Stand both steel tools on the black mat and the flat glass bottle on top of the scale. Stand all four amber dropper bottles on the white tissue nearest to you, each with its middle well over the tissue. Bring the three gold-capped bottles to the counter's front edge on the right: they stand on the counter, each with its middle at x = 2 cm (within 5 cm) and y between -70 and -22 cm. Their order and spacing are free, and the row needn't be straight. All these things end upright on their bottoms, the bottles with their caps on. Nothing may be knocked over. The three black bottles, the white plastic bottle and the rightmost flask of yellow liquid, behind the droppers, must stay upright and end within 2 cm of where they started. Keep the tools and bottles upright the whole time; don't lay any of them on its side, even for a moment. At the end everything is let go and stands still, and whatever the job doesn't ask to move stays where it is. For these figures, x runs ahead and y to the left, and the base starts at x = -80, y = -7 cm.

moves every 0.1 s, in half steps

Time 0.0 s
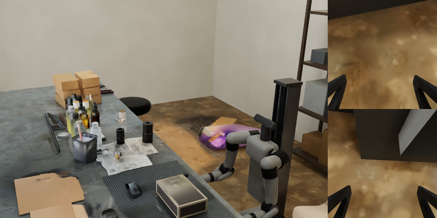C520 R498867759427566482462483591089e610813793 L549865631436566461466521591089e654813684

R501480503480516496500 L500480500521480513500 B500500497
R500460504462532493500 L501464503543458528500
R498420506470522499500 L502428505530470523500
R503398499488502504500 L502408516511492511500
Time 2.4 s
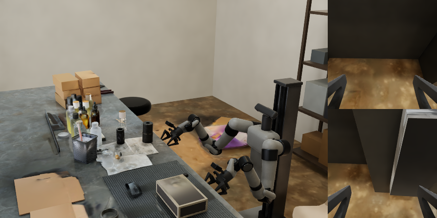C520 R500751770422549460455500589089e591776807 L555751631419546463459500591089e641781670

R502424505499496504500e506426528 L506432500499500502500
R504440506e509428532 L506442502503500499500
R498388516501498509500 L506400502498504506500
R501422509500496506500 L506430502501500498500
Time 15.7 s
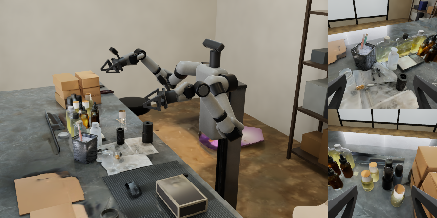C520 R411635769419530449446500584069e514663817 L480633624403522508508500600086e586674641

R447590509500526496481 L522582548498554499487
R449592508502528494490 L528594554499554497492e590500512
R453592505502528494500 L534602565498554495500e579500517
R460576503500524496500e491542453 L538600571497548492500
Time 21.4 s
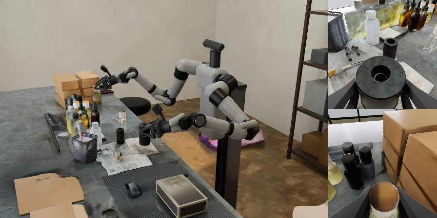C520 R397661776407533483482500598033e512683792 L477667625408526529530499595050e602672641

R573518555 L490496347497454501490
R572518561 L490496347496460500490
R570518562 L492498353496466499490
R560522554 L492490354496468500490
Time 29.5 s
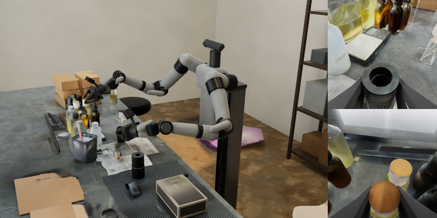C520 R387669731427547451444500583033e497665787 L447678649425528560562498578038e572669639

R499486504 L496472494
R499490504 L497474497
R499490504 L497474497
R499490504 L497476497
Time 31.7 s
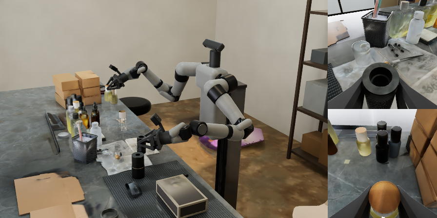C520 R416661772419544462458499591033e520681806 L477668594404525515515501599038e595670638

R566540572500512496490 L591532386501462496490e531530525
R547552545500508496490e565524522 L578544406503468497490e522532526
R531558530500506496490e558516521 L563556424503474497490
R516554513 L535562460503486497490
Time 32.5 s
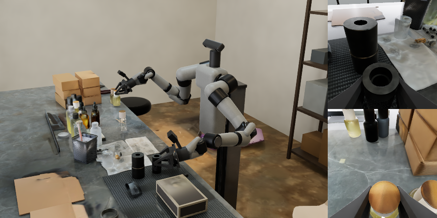C520 R425672781417545466462501593033e534687810 L492680576403525494494500600038e600676643

R499512502e504494510 L504510495
R499510502e504494510 L503510497
R499510502 L503510497
R500512504 L503510497
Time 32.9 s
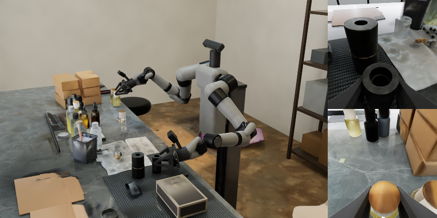C520 R425673781417545466462500593033e534686811 L492680576403525494494500600038e600676643

R500510504 L503510497
R499506502 L503510497
L503510499
L503508499
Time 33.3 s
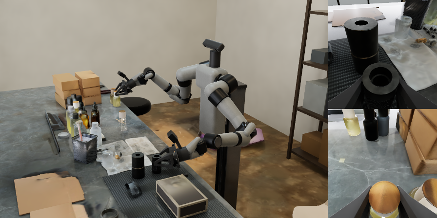C520 R425673781417545467463500593033e535687811 L492680576403525494494501600038e600676643

L503508499
L503508499
R500502500499500497521 L503508499501500498527
R500502500499500497521 L503506499501500498527
R500502500500500500517 L500502500501500498521
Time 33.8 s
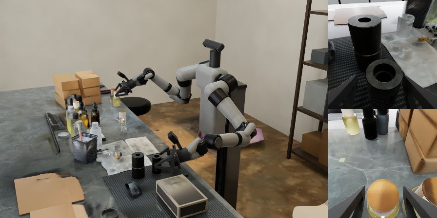C520 R424674782418546467463501593052e535687811 L492681575404526493493501600061e600676643

L498498506
L498496506
L498496506
L499500504
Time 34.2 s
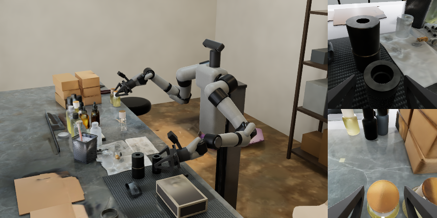C520 R424674781417545467463501593053e535686811 L492681575404526493493501600063e600676643

R499490497 L498482499
R496482499 L496464499
R493468497 L488430502501506503500
R487454495 L481398505498510506500
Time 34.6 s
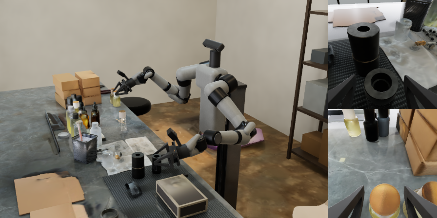C520 R424671781418546466463501593053e532685811 L491675576404526495495499600063e599674642

R478446489 L471402525496518509491
R474446485e448464505 L465422544498526510491
R468452477e447462503 L456460577501536509491
R464458477502500501500 L446484601500544511500
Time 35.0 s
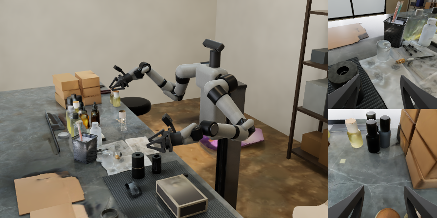C520 R419663777418546466462501593053e523680811 L484663586403521513514500599052e596670638

R458472464 L443494621501548509500
R453478462500498500500 L445494627502548505500
R448486453 L446486629500548504500
R444488452 L448484630499548504500
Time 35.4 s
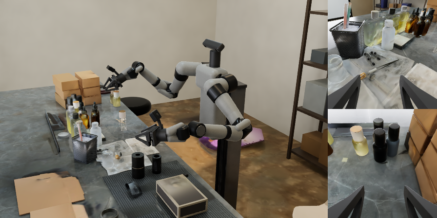C520 R410662767420548465460501592053e514675807 L473664611412518544545498589052e592668637

R446490442 L452486630497546501500e458488492
R447490440499500502500e453488445 L453486628496548500500e449486493
R449488439e454490436 L455484628497550501500
R452486431 L455486628497550501500
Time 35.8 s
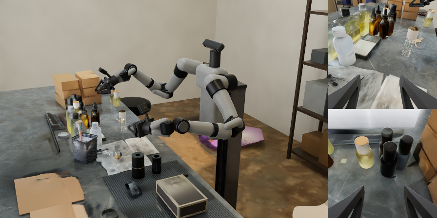C520 R400663755420548465460500592053e506673798 L464665638433520571572498569052e582665635

R453488429497502503500 L456484625495548502500
R449486439499506504500 L456482627497550503500
R454486443 L458482627497546503500
R459486447e475490434 L458482627497542503500
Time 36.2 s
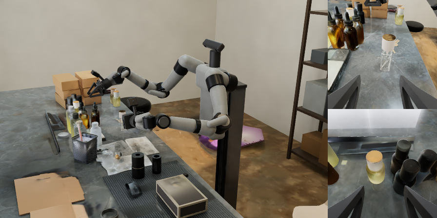C520 R391663743418548467462499593053e499669788 L456665663459523588590498543052e567662637

R467484459497502503500e482496437 L463482614499532504500
R477492454 L465484598499522504500
R481492471 L475490568499512504500
R485492479 L485494548499506502500
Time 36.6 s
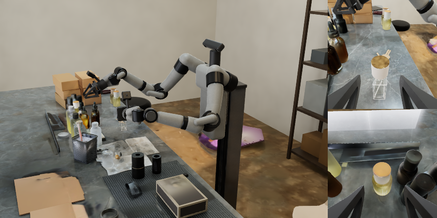C520 R387663737418547467462501593053e496668780 L451663680471523593595500530052e556662642

R493490486 L493496519
R496492494e500502483 L496498505
R498494499e501504487 L497498501
R500494496 L497498501
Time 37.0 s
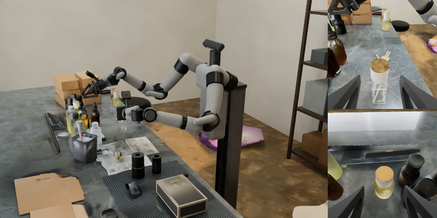C520 R386662736418546467462500593053e496668778 L450664682471523593596500530052e555662642

R498494499 L497498501
R499496502 L497498501
L497496501
hold
hold
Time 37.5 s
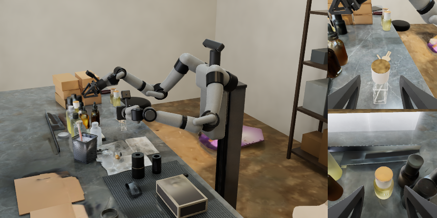C520 R386662736418546467463500593053e496667778 L450663682471523593595500530052e555662642

hold
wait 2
R487510495 L497518512
R474520490 L493536523
R459536484 L490562541503504499500
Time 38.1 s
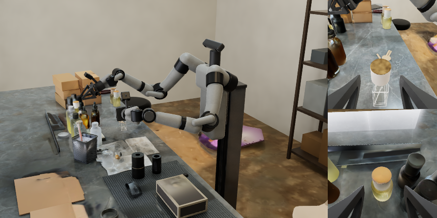C520 R383665736418547467463501593053e495666777 L449667685471524593596501529052e554664644

R453540472 L487578549
R458534477 L488572545
R465524480 L490556537502502501500
R475508486e493486475 L490534520
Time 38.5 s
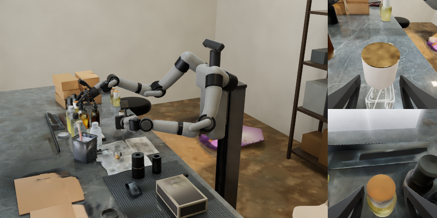C520 R375673732418547467463501593053e493662773 L447681693473523593596499528052e552669649

R484502487e496490479 L495520513
R493498491501500503467 L498508506501502503461
R496496500501502503467 L500506500500500500461
R497494501501500503480 L503502499500500500475
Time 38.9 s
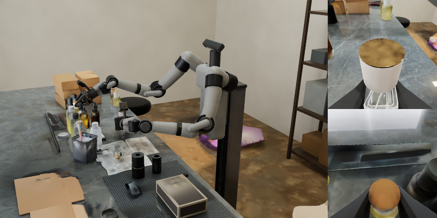C520 R374674730418547466462501593033e493662770 L446682694473523594596500528028e551670650

R497496501501500503488 L503500499500502500486
R497496503501500503488 L503500499500500500486
R497494503501502503488 L503500499500500500486
R497486501 L503492499
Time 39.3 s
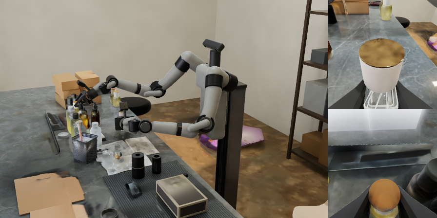C520 R374674731418547467463501593033e493662770 L446682695473523594596500527028e551670650

R499478502 L500480500
R500466500 L500470500
R498452499 L499460497
R496458500 L498466499
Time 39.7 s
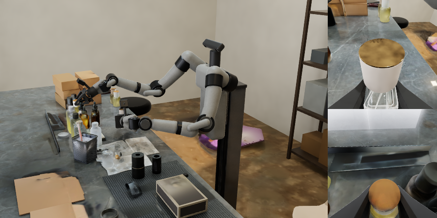C520 R374671731418547467463500593033e492661770 L446679695474523594596500527028e551669649

R496472500 L498480499
R497488501 L498490495
R499492502 L500492496
R499490502 L499492497
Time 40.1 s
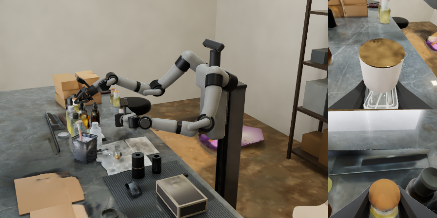C520 R374669731418547467463500593033e492660770 L446678695474523594596500527028e551668649

R499490502 L499492497
R500492500 L499492497
R500492500 L499494497
R500492500 L499496497
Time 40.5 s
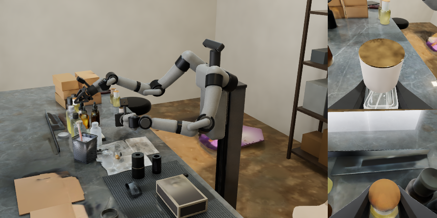C520 R374669731418547467463500593033e492660770 L446678695474523594596500527028e551668649

R500494500
R500496500
hold
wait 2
R512492507 L491494494500494500490
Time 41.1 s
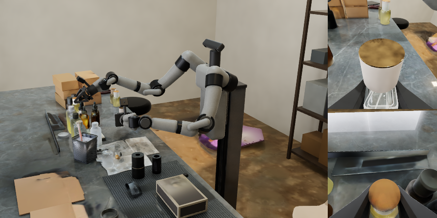C520 R374668730418546467463501593033e492660771 L446677695473523594596500528028e551668649

R525486512 L486490488500486500490
R545484527500498500490 L471480475500470500490
R562492540 L460478465500460500490
R581504562503498497490 L450476454500450500490
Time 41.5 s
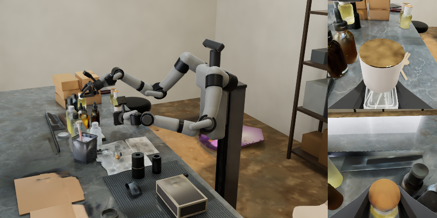C520 R384661735418544465461501592033e496667776 L439673689452523585587501549028e553669648

R593512574503496497490 L442476451500444500490
R601516581 L442478451500442500490
R604520579 L444484452502442501490
R611524568 L449486460502444501490
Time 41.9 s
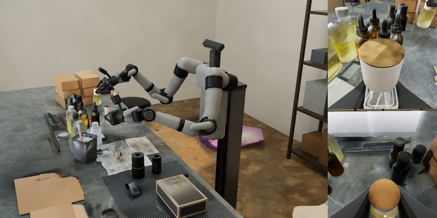C520 R404660751418544465461500592033e507680787 L427670677421523557558501581028e553673651

R609524566501500496490 L453488462502442501490
R606532562501502496490 L457494461500442500490
R604538559 L460496460499442502490
R578544542 L464500462501442503490
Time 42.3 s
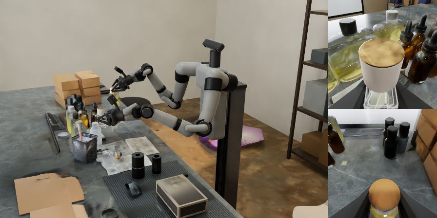C520 R424663763417544466462500592033e521689794 L419669667404523519520501598028e548678659

R552544527500500494490 L465508464502442501490
R530540516 L470522473503452499490
R520538519 L474528479500460500490
R513542510 L482530491500476500490e480516561
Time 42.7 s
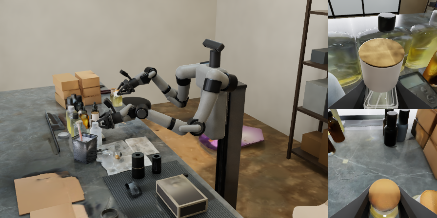C520 R430669767418545466462501592033e530690803 L414674659404523486486501599028e543680670

R508544507 L490532504499488502490e489520554
R503532503 L494526510
R500524500 L497522507
R500516500 L498506506
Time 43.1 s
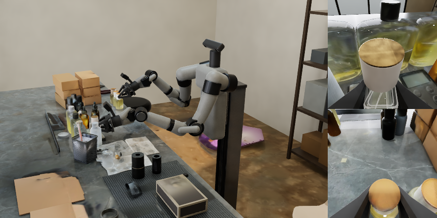C520 R431673768417545467463501593033e534690806 L413678659404522483482500598028e542683676

R501512498 L497504507e499504514
R500510500 L497504507e497504514
R500510500 L497506507
R500508500 L499504508
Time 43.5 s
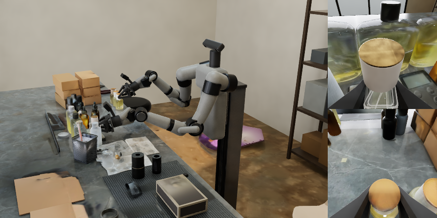C520 R431674767417545466463500593033e535690806 L413678659404522482482501598028e541683677

R500506500 L499504508
R500504500 L500504506
L499504504
L499502504
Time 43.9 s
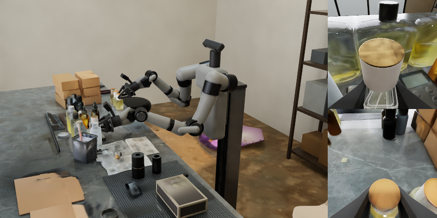C520 R431674767418545466462500593033e535690806 L413678660404522483483501598028e541683677

hold
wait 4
R500502500500502500521 L500502500501500498524
R500502500500502500521 L501502498501500498524
R502500501500500500517 L500500500500500500519
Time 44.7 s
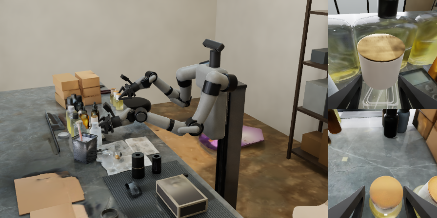C520 R431675767418546466462501593052e535690806 L413679660404523483483500599049e541684677

R499492504 L500492500
R499492502 L501492498
R499494502 L501494498
R500494500 L500494500
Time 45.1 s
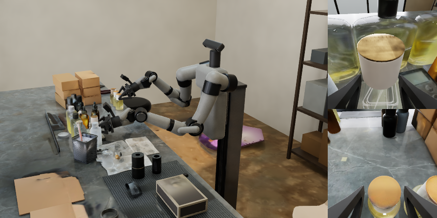C520 R431675767418546467462500593053e535690806 L413679660404523483483500599050e542684677

R496486499 L517488505
R493478497 L536482508
R487464495 L566472507500506500500
R482452491 L592476500500508500500e565544498
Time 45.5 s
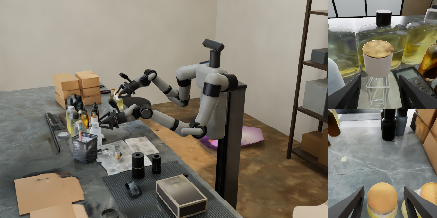C520 R430671767418546467463500593053e531688806 L422672662403520487486500599050e548688676

R475442481499492502500 L612466478499516502540e584544478
R473438472500486500500 L621464460499524502540
R470446462500480500500e440456504 L620460432497530503527
R470452451500476500500e448450512 L612458431498536506507
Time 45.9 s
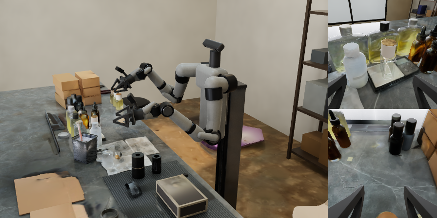C520 R424662762422546458454501589053e521682806 L444662653401516505505499600088e565693668

R470472447502472501494 L606466418499536504500
R469478442502468501494 L602468418499538504500
R474492431502464501500 L604470419499534502500
R473496427503466503500 L605472419498530499500
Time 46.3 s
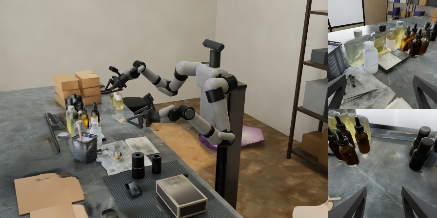C520 R419660748434546441434502575047e514672811 L466655635405513529529500596088e580690657

R481496419500466504500 L611482422498524495500e572466454
R481494417499468504500 L614486425499520493500e574464461
R483490420498468506500 L620488432497518492500
R482486422498466506500 L622490437496518490500
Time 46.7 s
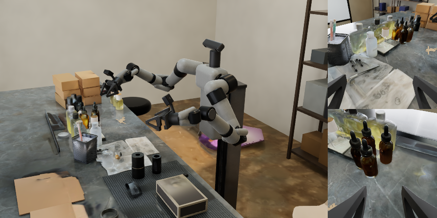C520 R416661731449544426418502558047e507663811 L490651620411517542542500591088e593684650

R482484432500466504500 L624486442496518490500
R483484441500468504500 L626482445497518492500
R485482451500474504500 L609482453497512497500
R487486456499478504500 L596484459499506497500
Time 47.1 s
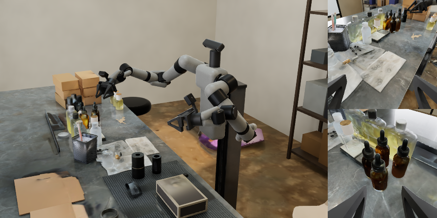C520 R412660721464543417408501540047e501655807 L514647610416522550551500586088e603678647

R495488459499484502500 L566488475e550470494
R496490468499490502500 L542490480e548468493
R498492478 L514502491
R500496489 L505500493
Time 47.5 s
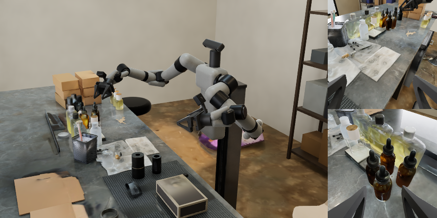C520 R411659716469542415406501535047e498653804 L522647607417523551552499585088e609675647

R502498494 L500496496
R501498496 L500494496
R501498496 L500494496
R501498496 L500496496
R501498496 L500496496
hold
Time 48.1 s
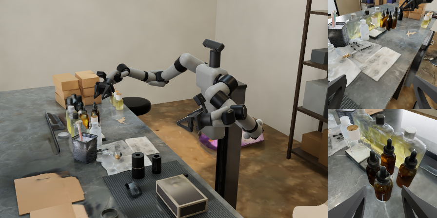C520 R412659716469542415406501534047e498654803 L522646607417523551552500585088e609674647

hold
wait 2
R493514480
R487528462
R485538446
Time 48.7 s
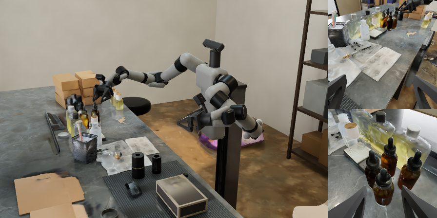C520 R410663711470543415406501534047e497655800 L522646607417523551552500585088e609674647

R481536445
R484520459
R490510472
R491500490499504502467
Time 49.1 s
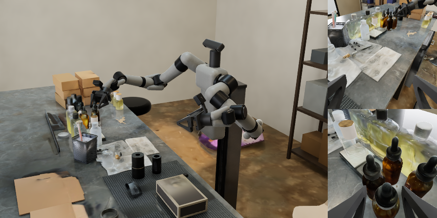C520 R408668703470543415406501534041e495656794 L522646607417523551552500586088e609674647

R494498500500504500467
R499500502500502500480
R499500502500500500488
R499500502500500500488
R499500502500502500488
R499490502
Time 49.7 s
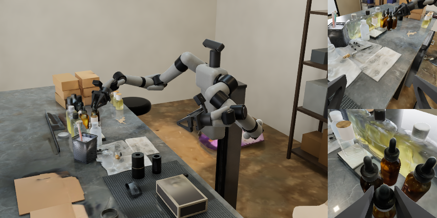C520 R407668703469542415406500535027e495656793 L522646607417523551552500586088e609674647

R499480502
R500470500
R500458500
R498460499
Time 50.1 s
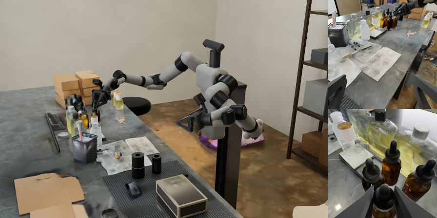C520 R408665703469544416406501535027e494655793 L522646607417523551552500586088e609674647

R498470499
R497484501
R500488500
R499488502
R499488502
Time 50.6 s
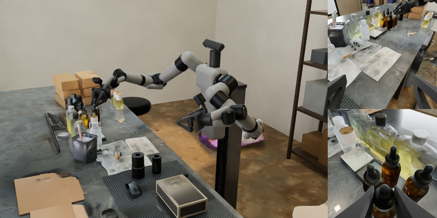C520 R408664703469543415406501535027e494655793 L522646607417523551552500586088e609674647

R497490501
R497494501
R500494500
R499494502
R500496500
hold
